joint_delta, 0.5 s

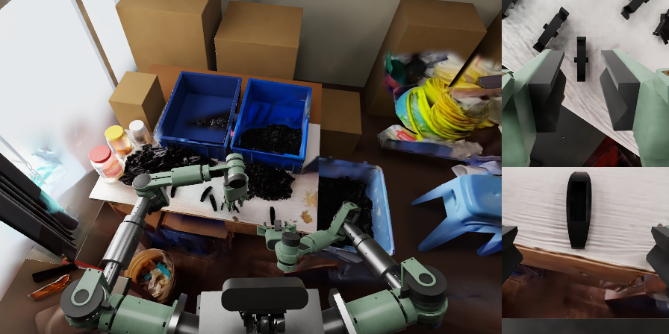R joints 157 -96 -144 -116 17 134 81, 377 -92 40, 70 0 -71, 1 -100 1, 75. L joints 5 87 -18 -75 -81 95 -114, 463 65 45, 0 0 -100, 50 -87 0, 23. Camera -117 36 1188, 56 -3 -83, -2 -100 1

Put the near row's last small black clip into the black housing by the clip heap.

R468496516509448482455489 L517505508503510486512499
